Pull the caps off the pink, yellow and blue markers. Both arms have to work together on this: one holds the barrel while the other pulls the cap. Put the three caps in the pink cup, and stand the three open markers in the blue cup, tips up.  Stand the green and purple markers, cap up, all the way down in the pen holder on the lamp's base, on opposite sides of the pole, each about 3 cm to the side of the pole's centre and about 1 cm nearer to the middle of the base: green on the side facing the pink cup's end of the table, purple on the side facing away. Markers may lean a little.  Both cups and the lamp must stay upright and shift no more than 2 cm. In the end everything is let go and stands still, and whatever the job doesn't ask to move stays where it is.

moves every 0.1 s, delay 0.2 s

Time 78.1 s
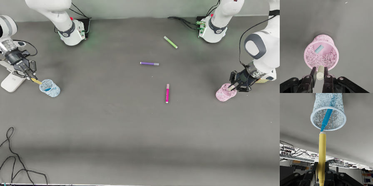C570 R345712350551556434577505564014e353597470 L624729339484598491549500413017e616596441

R501498501
R501499501
hold
R501500502
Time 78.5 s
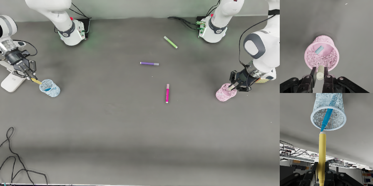C570 R345712350551555434577506564014e353597471 L624729340485598491549500413016e615596441

hold
hold
hold
hold
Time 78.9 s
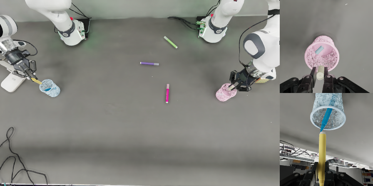C570 R345712350551555434577506564014e353597471 L624728340485599491549500413016e615596441

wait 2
R500508506507501501490 L499511500
R501516512513500502490 L499522500
R501530511513500502490 L500529499
R501540507509499502490 L497532496
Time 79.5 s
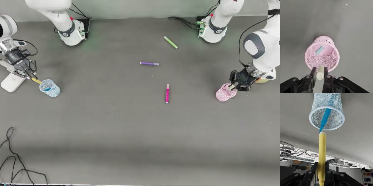C570 R345713351551558436577502563014e353597471 L625730341487599492548499412016e617596440

R500550503505499502490 L491530491499498505490
R498560500504499503490 L487529489498498507490
R496566498504498503490 L487529488498498508490
R495568497504497503490 L486529490498498507490
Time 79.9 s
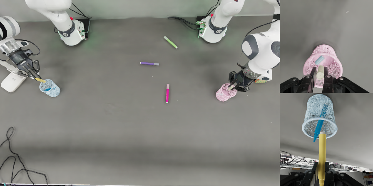C570 R346719354550560438578499562014e353596467 L627737342492599493548498412016e626597437

R494556494503497503490 L485527491498498506490
R492546492502498503490 L485524491498498505490
R492532491501498503490 L485518491498499504490
R493522492501498503490 L487513492499499503490
